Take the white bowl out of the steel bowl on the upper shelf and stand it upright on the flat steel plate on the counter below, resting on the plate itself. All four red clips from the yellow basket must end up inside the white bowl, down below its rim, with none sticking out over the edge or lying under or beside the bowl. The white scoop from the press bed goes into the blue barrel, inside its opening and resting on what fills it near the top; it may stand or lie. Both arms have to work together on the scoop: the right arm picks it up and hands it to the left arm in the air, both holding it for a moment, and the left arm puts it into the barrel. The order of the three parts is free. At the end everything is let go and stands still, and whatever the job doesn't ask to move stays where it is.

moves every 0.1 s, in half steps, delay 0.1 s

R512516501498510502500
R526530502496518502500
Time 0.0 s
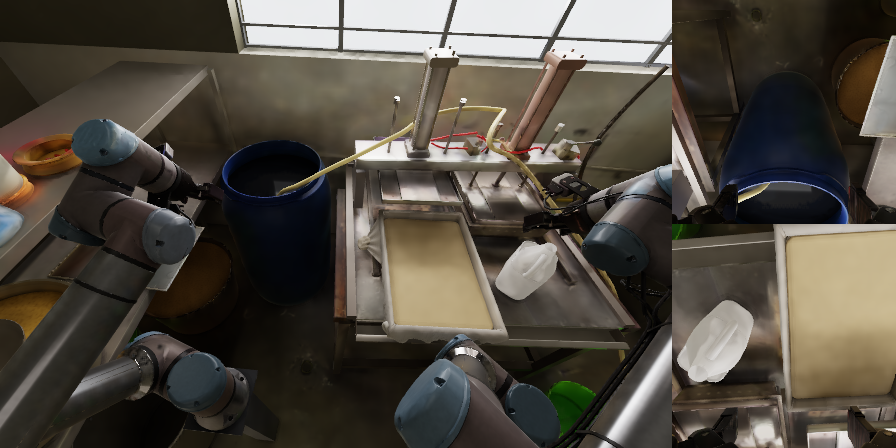C548 R634633365504588548401498511087 L415628384506586551400503507087

R552560503490536503488
R572586505486550505488
R592610506482566507478
R606628507478578507478
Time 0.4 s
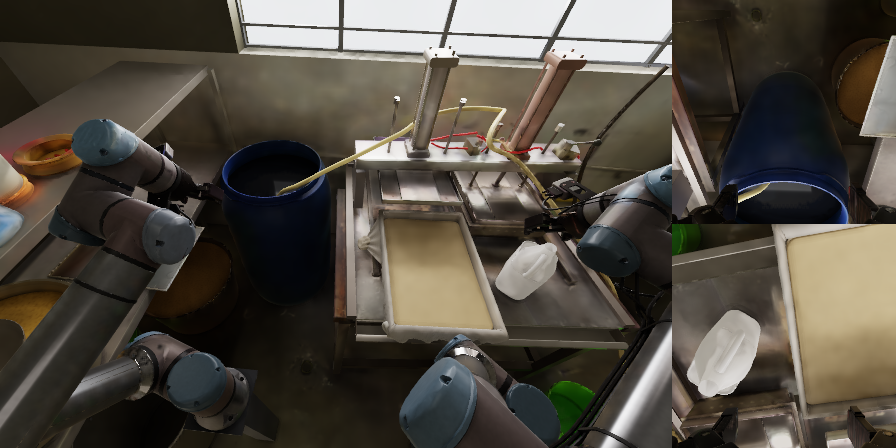C548 R639639366508589544403497523082 L415628384506586551400503507087

R608632507478580507482
R606630507478578507483
R590610506482566505489
R574590503486554505489
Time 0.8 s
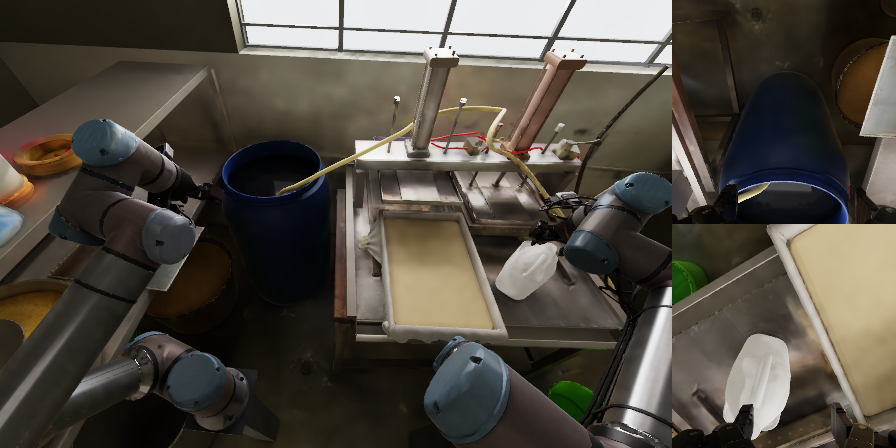C548 R652654367518593531415498553062 L415628384506586551400503507087

R550562501490536503500
R530538500494522502500
R516522501498512502500
R508510501498506500500
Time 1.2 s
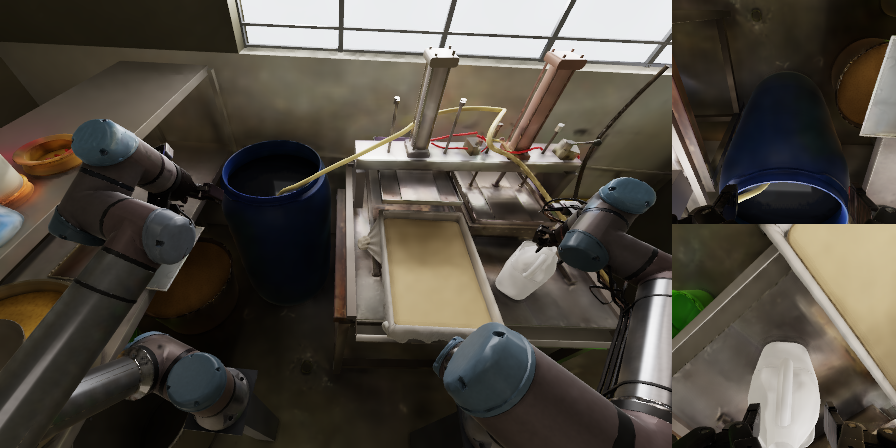C548 R659663367521595523426500567054 L415628384506586551400503507087

R504506500
hold
hold
hold
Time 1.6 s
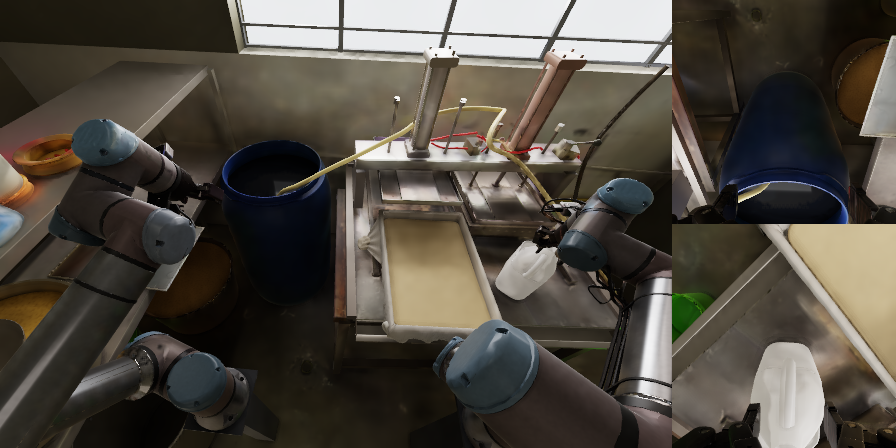C548 R660664367521595522427500569054 L415628384506586551400503507087

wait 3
R504518504
R507536509502498500500
R515566515
R523592522502496500500
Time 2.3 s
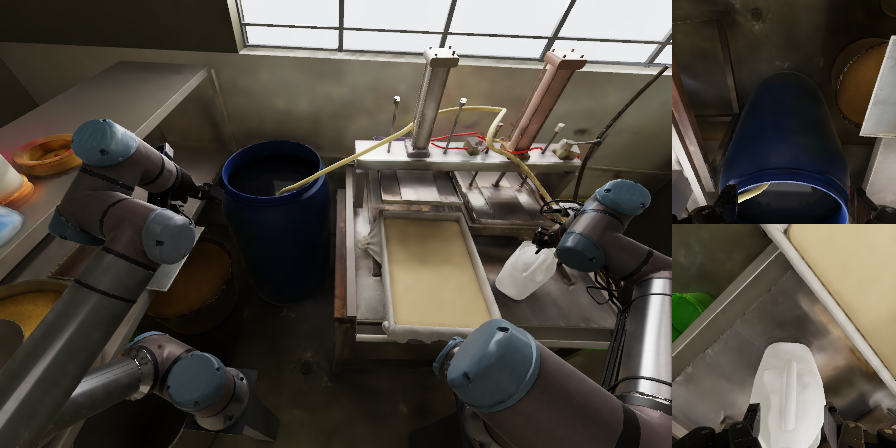C548 R660666367521595522427500569054 L415628384506586551400503507087

R525600522
R525602522
R521584519
R515568515
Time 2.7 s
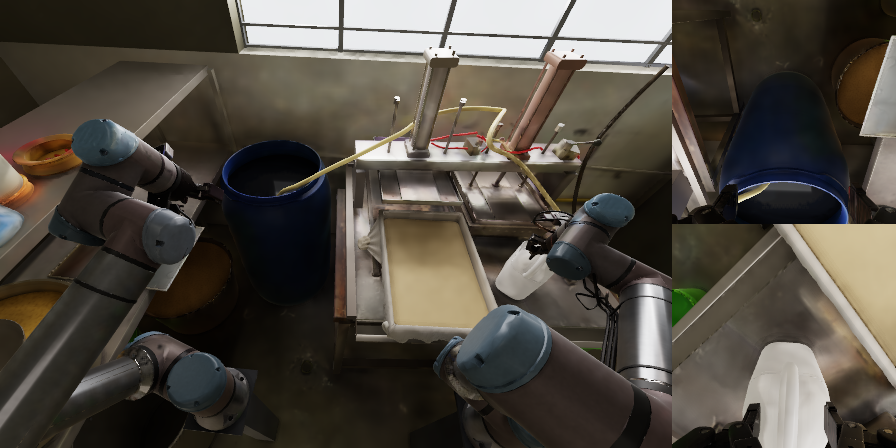C548 R663677370521595523426500568054 L415628384506586551400503507087

R511544511
R508526507
R504514502
R502506500
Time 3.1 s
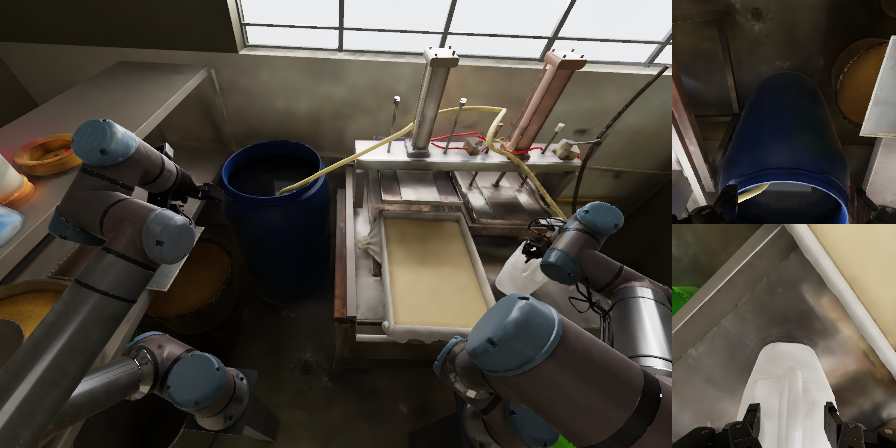C548 R664683371521595523426500567054 L415628384506586551400503507087

hold
hold
hold
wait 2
R500500500500500500460
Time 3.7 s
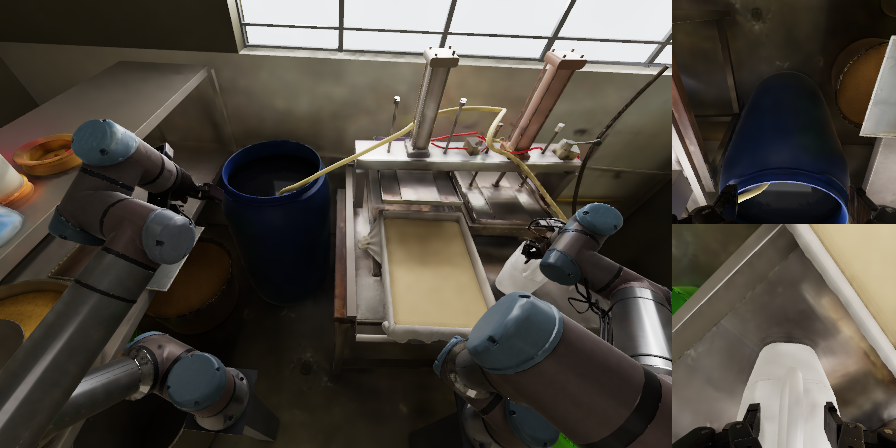C548 R665684371521595523426500568054 L415628384506586551400503507087

R500498500500500500460
R500498500500500500460
hold
R500498500500500500461
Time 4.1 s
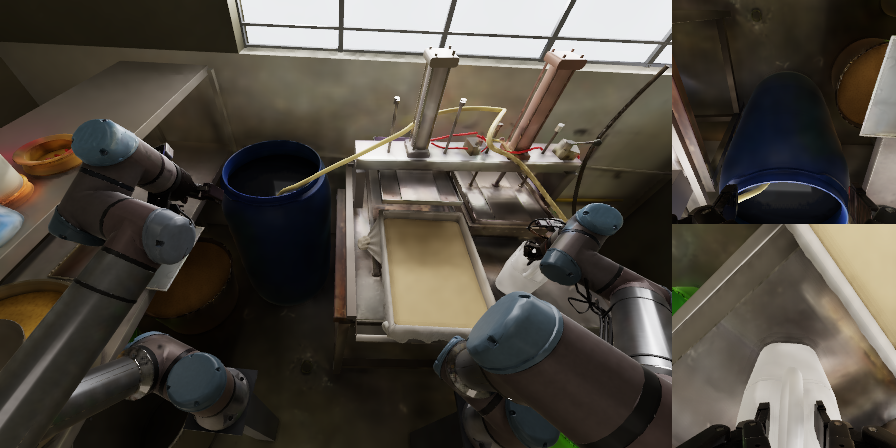C548 R665684371521595523426500568039 L415628384506586551400503507087

R500498502500500500476
R500474502500500500479
R500450502500500500479
R500404500500500500479
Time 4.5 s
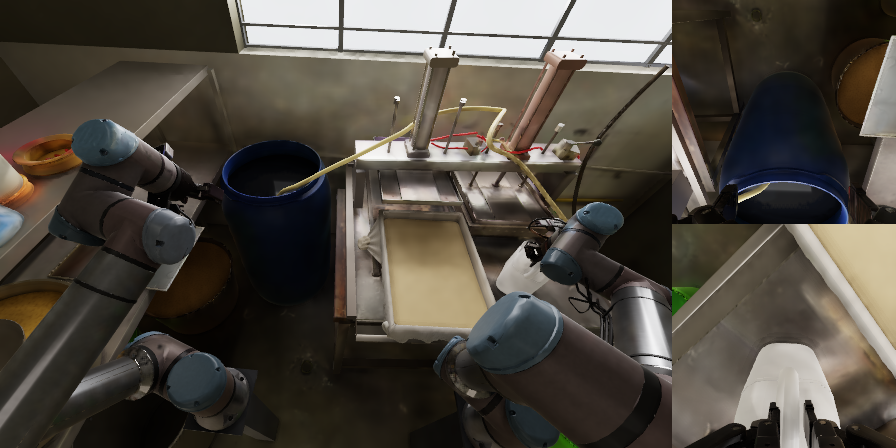C548 R665683371521595523426500568021 L415628384506586551400503507087

R500364500
R496328498500496500490
R492302497500492500490
R475312488500470500490
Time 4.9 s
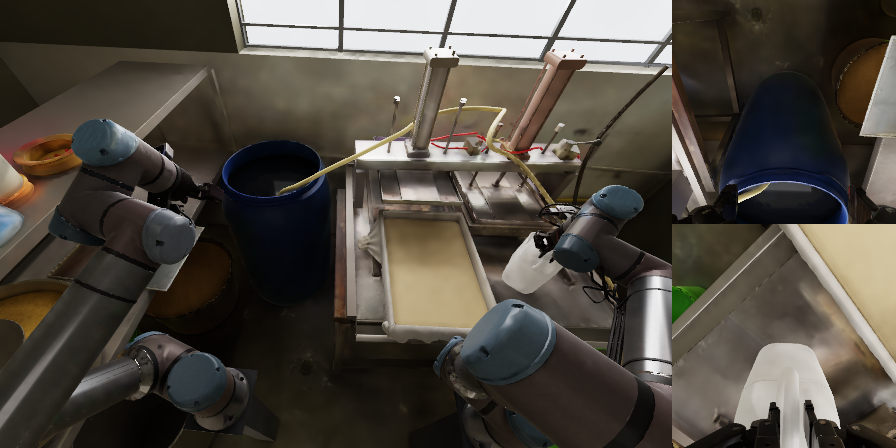C548 R665668372521595523426500567021 L415628384506586551400503507087

R457328481500450500490
R441376476500428500490
R431418475500414500490
R427454479500404500490
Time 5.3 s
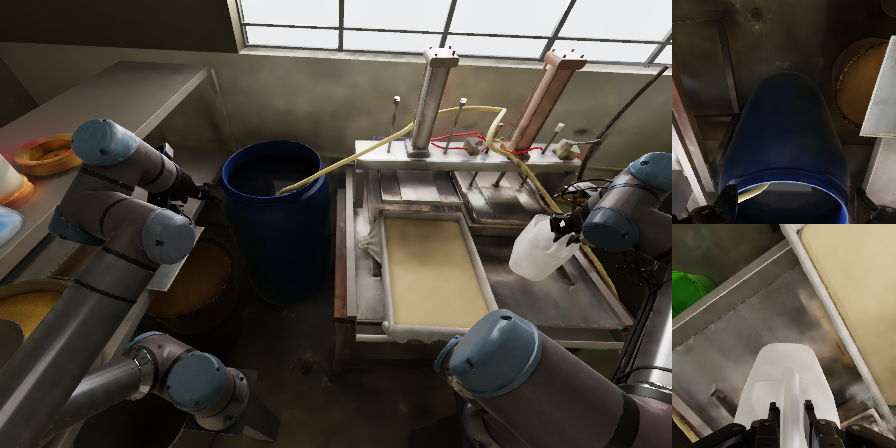C548 R661648370516595526415500553021 L415628384506586551400503507087

R427476485500400500490
R428488495500396500490
R428494501502396500490
R429498511502396500490
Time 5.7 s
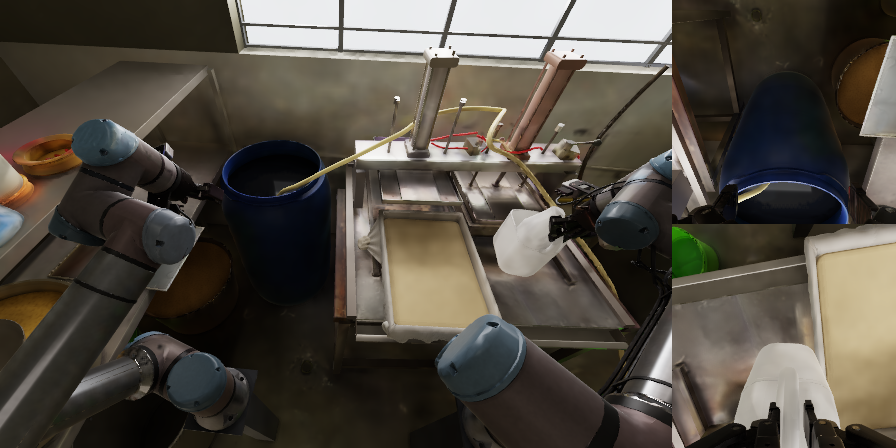C548 R652644368504595530401500514021 L415628384506586551400503507087

R429498519502396500490
R426500529502396500490
R423500539500394500490
R417500547500394500490
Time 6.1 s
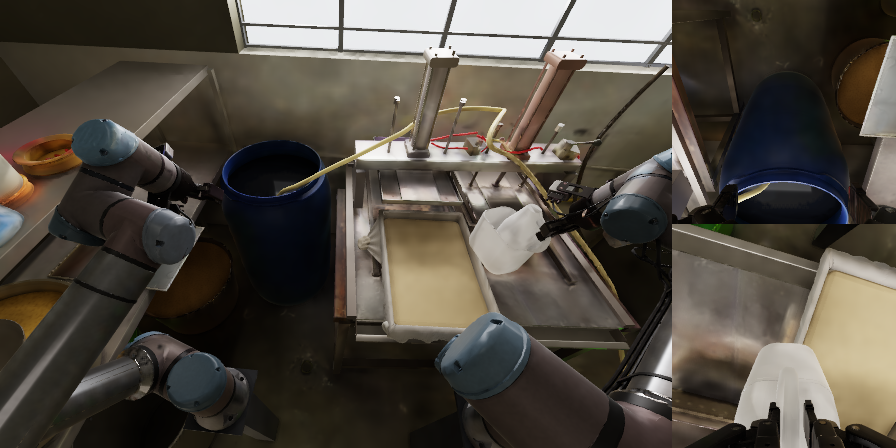C548 R643643370491595530404500471021 L415628384506586551400503507087

R412500554500394500490
R404500562500396500490
R397500569500396500490
R385500577500396502490 L524504502500504500500
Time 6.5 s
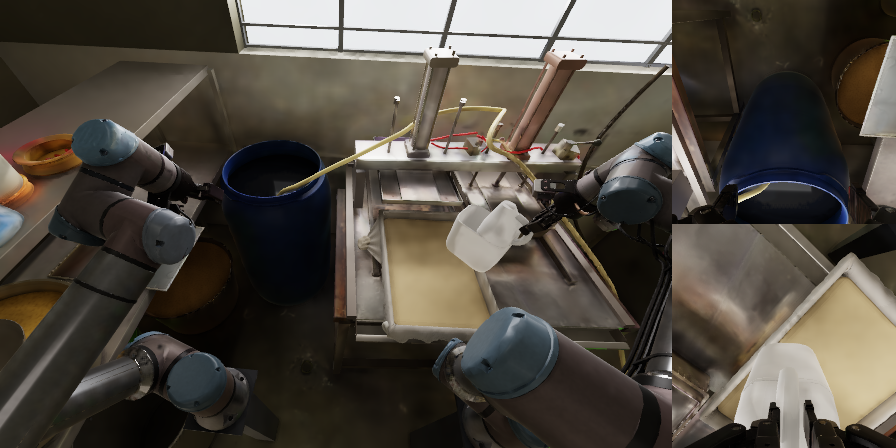C548 R633643376479595523426500433021 L415628384506586551400503507087

R376500582500394502490 L548508505498506502500
R364500585500394502490 L596518510496514502492
R354500589500394500490 L635526513496520504492
R340502592500394500490 L671534515494524504485
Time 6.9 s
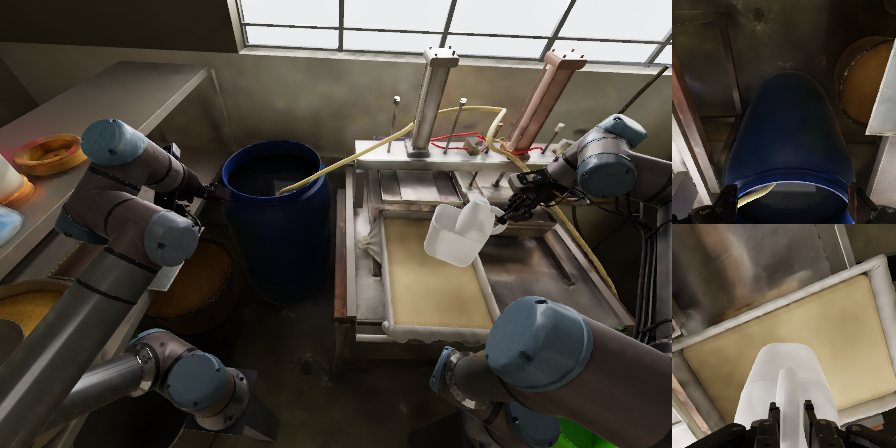C548 R619643386471595512462500408021 L421629385507586550401502510087

R330502593500394500490 L697540517494528504485
R315502594500396500490 L713542518492530503482
R305502593500396500490 L721544519492532505487
R295502593500396500490 L727542519492532505483
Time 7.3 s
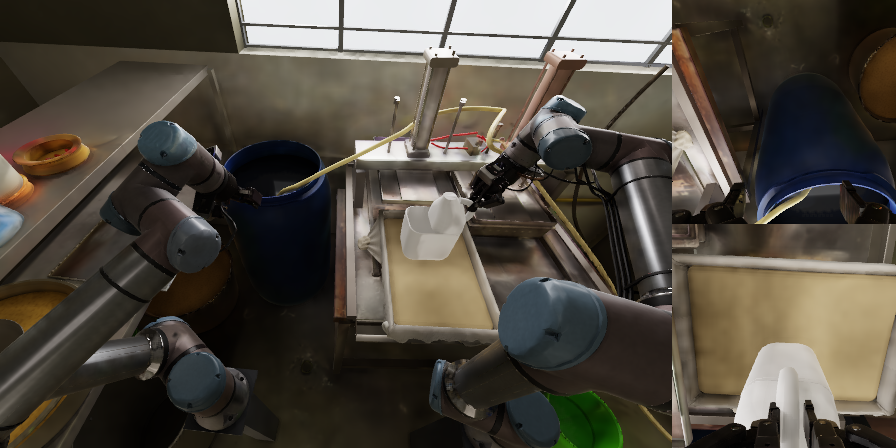C548 R599642397469595499505500400021 L443633387511588546402501521075

R286502590500394500490 L729540519494532506487
R333504567500420500490 L675530516496524504490
R383504544500444500490 L620522510496516502493
R432504524500468500490 L568512504498510500500
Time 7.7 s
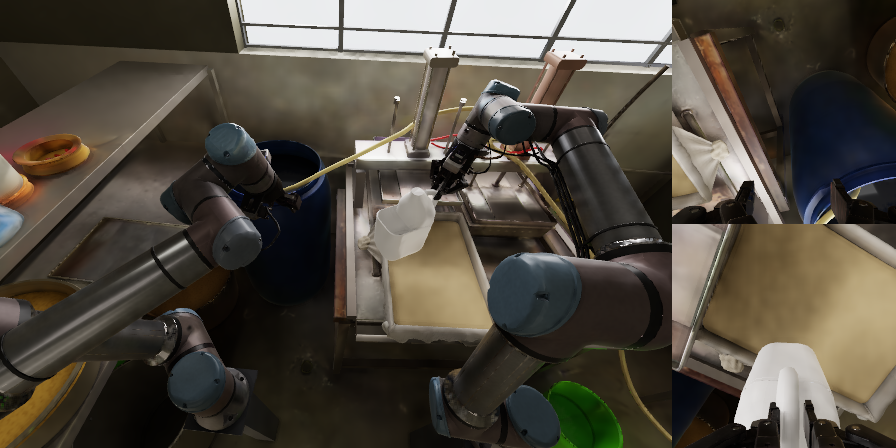C548 R576642407472595486545500410021 L468638389515589542406500533062

R465504512498484500490 L534506502
R484504505498492500490 L516502501
R492504501 L508500501
R496504502 L504500500
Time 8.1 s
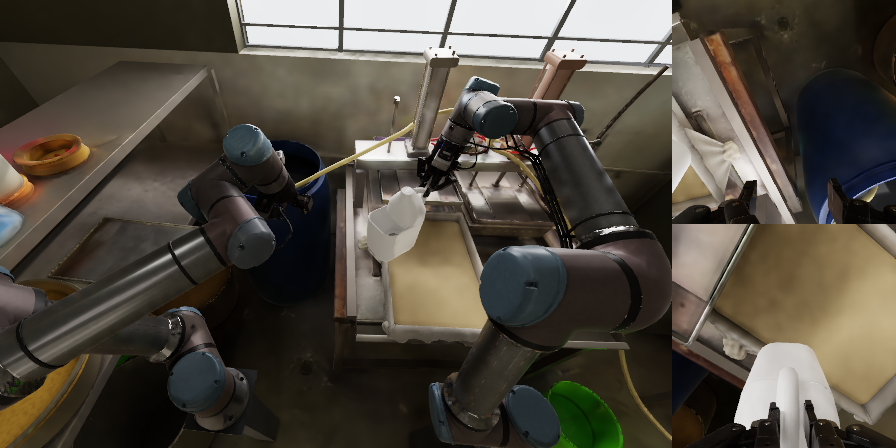C548 R570642409474595484553500415021 L474639390516590541407500536060

hold
hold
hold
hold
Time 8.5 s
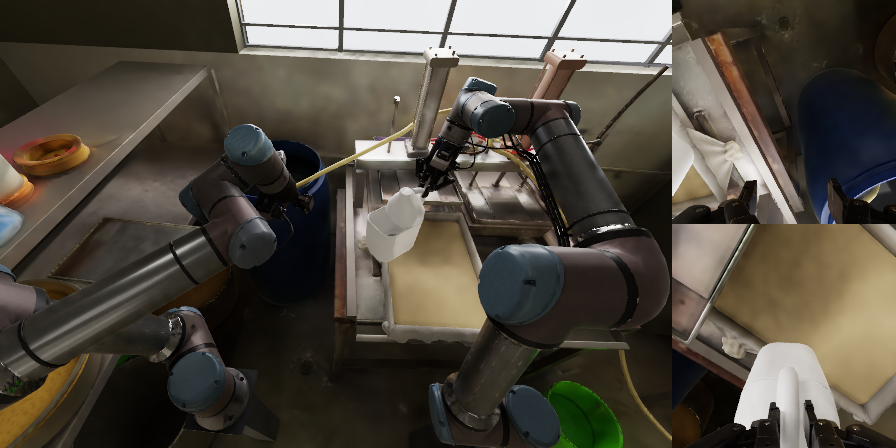C548 R569643410474595483554500416021 L475639390517590541407501537060

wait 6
R443498518502476500490 L554512506498508502493
R383498536502450500490 L609522511496516504493
R336498549500430500490 L653528514496522504488
R308500555500418500490 L681532518494526504488
R323502546500426500490 L665528515496524504489
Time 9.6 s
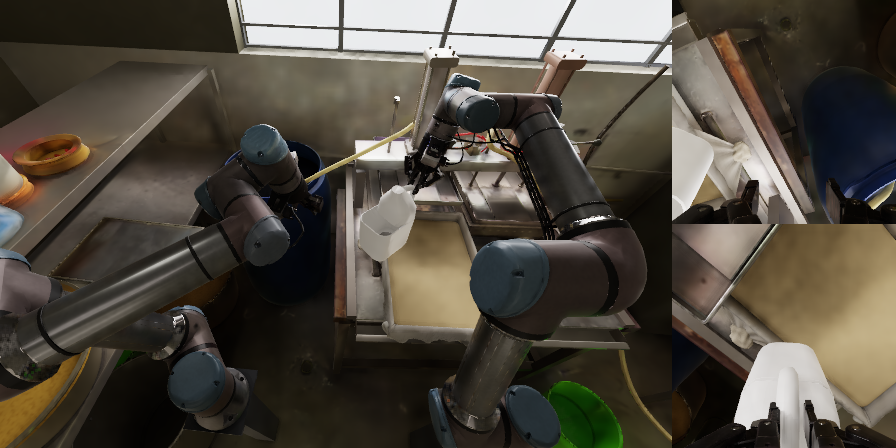C548 R559642413477595480566500425021 L484641391517590539409500541055

R345502538500436500490 L642526511496520502493
R390504523500456500490 L600518507498514502494
R431504513498472500490 L564510504498508500500
R462504505498484500490 L536506502
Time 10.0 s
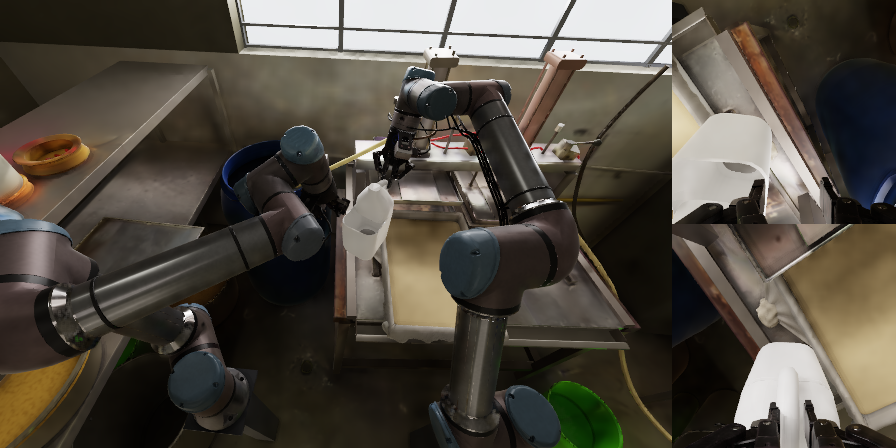C548 R540642418483595474584501446021 L501644393519591536413500548046

R480504503498492500490 L520502501
R490504501 L512500501
R494504500 L508500501
R496504500 L506498500
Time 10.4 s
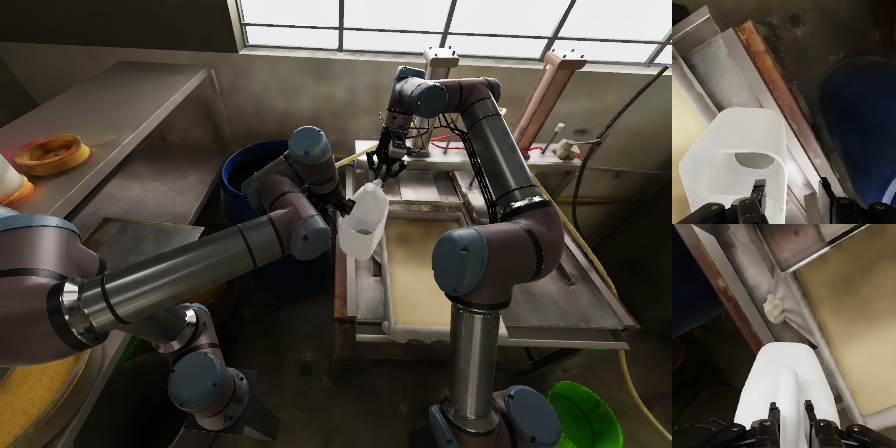C548 R537642419484595473586500450021 L504645393520592535413500549045

hold
hold
hold
hold
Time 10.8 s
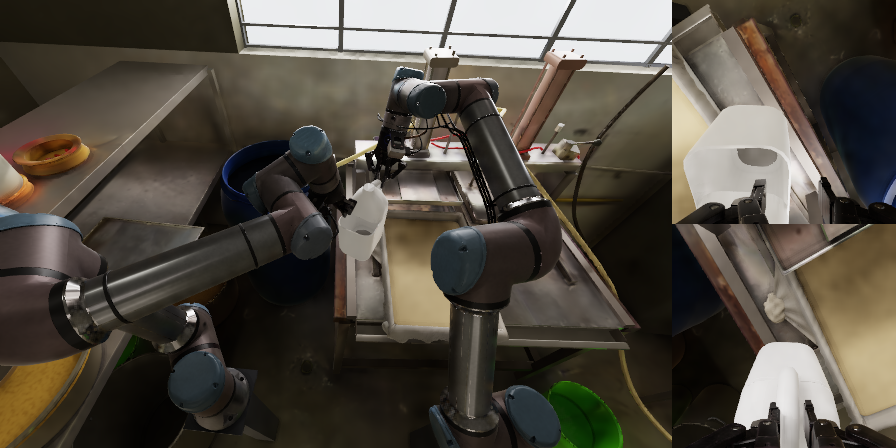C548 R537643419484595473587500450021 L505645393520591535413500550045

hold
L503516510500502500500
L509532521500506500500
L518560535500506500500
L523582548500508502500
L523592548500506502500
L521594543
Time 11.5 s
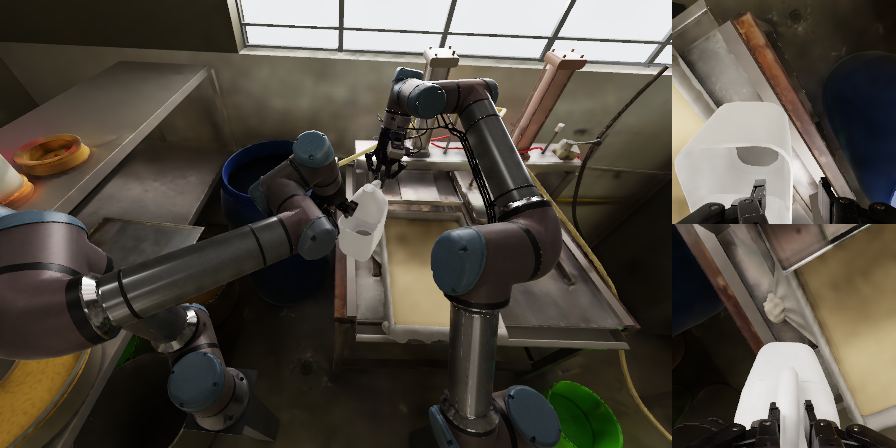C548 R537643419484595473587500450021 L507650396521591535415500552045

L516578533
L512562525
L507544516
L503528510
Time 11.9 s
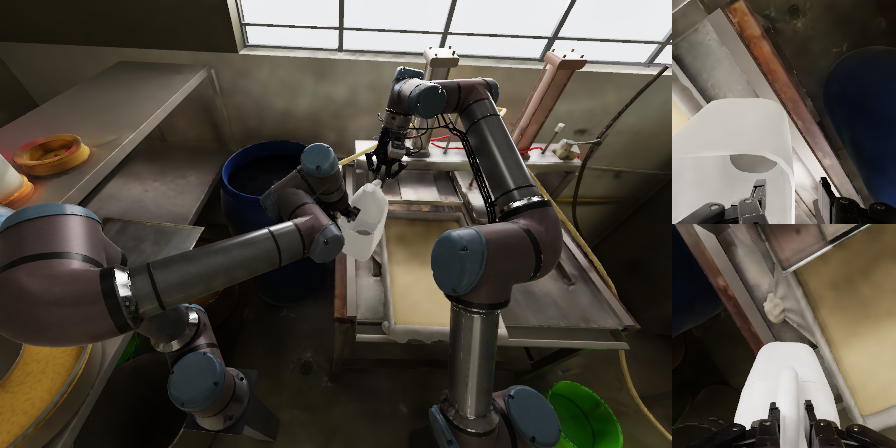C548 R537643419484595473587500450021 L509659400521591534415500553045

L502518506500500500460
L500512504500500500460
L498508502500500500460
L498506502
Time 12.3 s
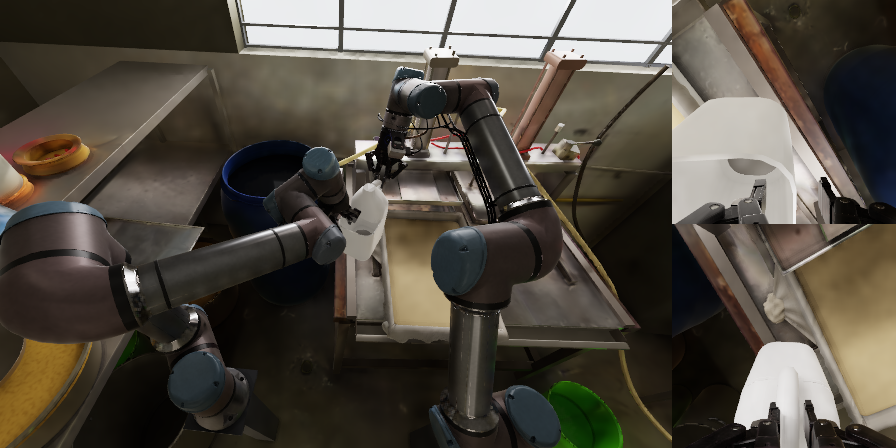C548 R537643419484595473587500450021 L510662402521591534415500553041

L498504502500500500463
L498504500500500500478
L498502500500500500494
L498502500500500500495
